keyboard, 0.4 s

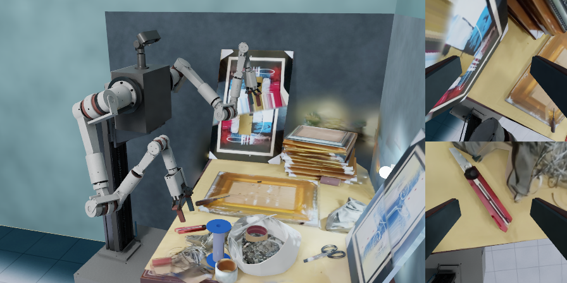R -97 797 1326, 28 96 -10, -35 0 -94, 78. L 233 536 2042, 24 97 -5, 35 -13 -93, 77. Camera 866, 0 34 94, 100 0 0

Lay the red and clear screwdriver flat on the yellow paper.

L> d21 r3 s23 i4 e11 l3
